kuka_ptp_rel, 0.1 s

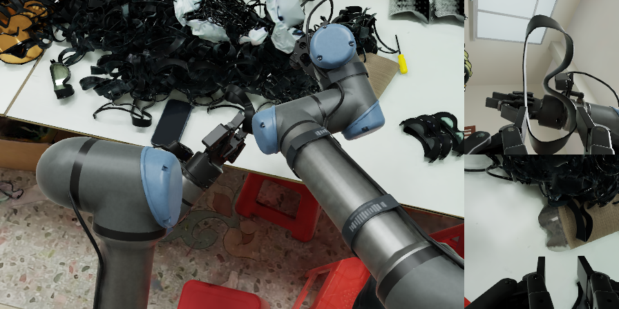R joints -65 -107 -95 -51 67 -28, 692 -251 222, 40 -25 -88, 65 -60 47, 33. L joints -96 -144 -110 103 58 -113, 568 -36 243, 68 -61 41, -23 36 90, 50. Camera 74 -30 997, 48 2 -88, 6 -100 1

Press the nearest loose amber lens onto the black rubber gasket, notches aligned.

R: PTP_REL {A1 -0.62, A2 -2.51, A3 -2.97, A4 8.39, A5 -1.15, A6 -4.69}
R: GRIP(26.6)
L: PTP_REL {A1 1.43, A2 -0.21, A3 0.20, A4 2.89, A5 0.01, A6 -3.06}
L: GRIP(9.8)
